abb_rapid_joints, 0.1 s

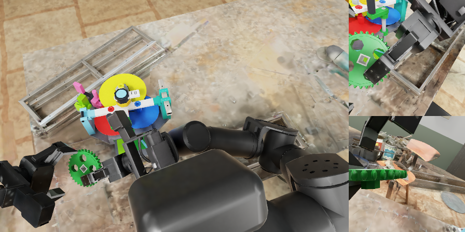R joints -39 -24 60 -124 -119 27 -46, 283 178 219, 13 88 -45, 41 -46 -78, 14. L joints 114 79 112 -135 10 -23 -47, 301 204 261, 21 -63 -75, -55 56 -62, 107. Camera 12 44 877, 48 -18 -86, -35 -94 0
T_ROB_R: MoveAbsJ [-38.7,-24.4,59.6,-124.2,-119.5,26.5,-45.7], vmax, fine, tool0;
T_ROB_R: g_MoveTo 13.7;
T_ROB_L: MoveAbsJ [114.4,79.0,112.0,-135.2,10.1,-22.5,-47.3], vmax, fine, tool0;
T_ROB_L: g_MoveTo 106.6;

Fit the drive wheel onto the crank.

T_ROB_R: g_MoveTo 0.0;
T_ROB_L: MoveAbsJ [114.2,78.4,112.3,-135.0,10.5,-22.9,-47.7], vmax, fine, tool0;
